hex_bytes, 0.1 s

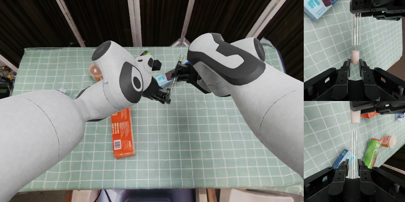R 117 671 364, -54 82 19, -78 -57 26, 19. L 62 667 261, 56 82 -9, 79 -57 -25, 18. Camera 844, 2 93 36, 100 -2 0

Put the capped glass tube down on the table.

800800800800800800FFF800803804800800800FFF
